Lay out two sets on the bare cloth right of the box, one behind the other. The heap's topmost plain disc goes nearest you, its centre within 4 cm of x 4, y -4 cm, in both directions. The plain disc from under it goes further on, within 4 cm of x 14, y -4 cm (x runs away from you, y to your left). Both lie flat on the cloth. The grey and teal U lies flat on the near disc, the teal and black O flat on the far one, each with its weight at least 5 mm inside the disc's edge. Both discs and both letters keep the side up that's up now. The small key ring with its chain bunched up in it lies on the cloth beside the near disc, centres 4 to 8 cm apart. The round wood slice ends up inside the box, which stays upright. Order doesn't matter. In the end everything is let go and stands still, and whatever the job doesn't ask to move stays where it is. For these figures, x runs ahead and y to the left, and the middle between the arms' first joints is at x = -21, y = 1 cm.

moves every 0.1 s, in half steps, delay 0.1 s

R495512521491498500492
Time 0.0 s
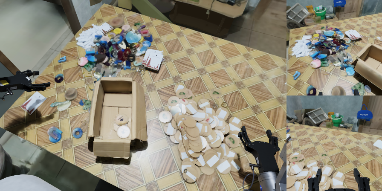C561 R594647300514528595599499485070e535673193 L408646348557558558572499430071e368650240

R490526539485496501491
R483540567474494502480
R478554585465492502485
R474558599460488500481
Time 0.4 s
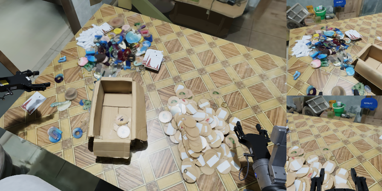C561 R592655310512542590599500487054e543671198 L408646348557558558572499430071e368650240

R477564599456490502487
R478568599455490500487
R478568599453490501492
R478564590456490502494e479456652
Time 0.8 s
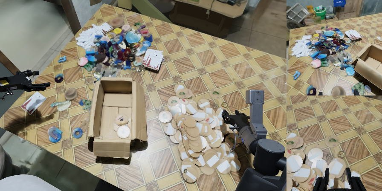C561 R588670327506569572600497494035e556663216 L408646348557558558572499430071e368650240

R466570596453490508500e481440651
R465552581463490507500e496438615
R479524556479494504500
R497510524489498501500
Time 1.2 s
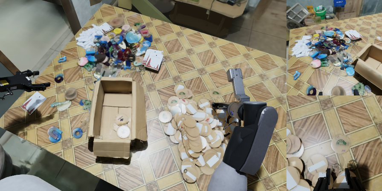C561 R584683342500586551600500500031e554655239 L408646348557558558572499430071e368650240

R498502510
hold
hold
hold
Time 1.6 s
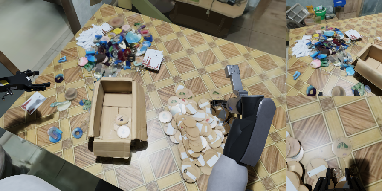C561 R583684344499588548600500501031e554652243 L408646348557558558572499430071e368650240

hold
R502504499
R504510498
R504514498
R501518497
R499512498502500499500
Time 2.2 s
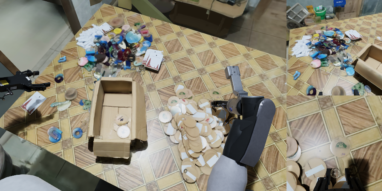C561 R584686344500588548600500501031e554652243 L408646348557558558572499430071e368650240

R497512499
R496514500
R496512500e504502495
R497512499e506500495
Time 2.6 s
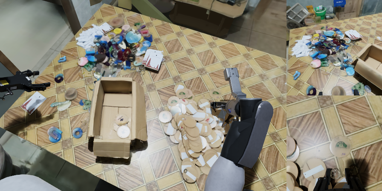C561 R584688344500587549600499501031e553653242 L408646348557558558572499430071e368650240

R503512496
R501512497
R499510498
R497508499
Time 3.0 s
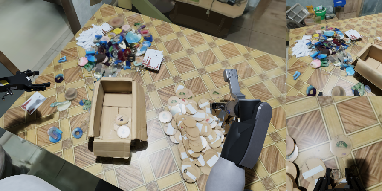C561 R585689344501587549600499501031e553654241 L408646348557558558572499430071e368650240

R497510499
R496512497
R500500500
R500500500
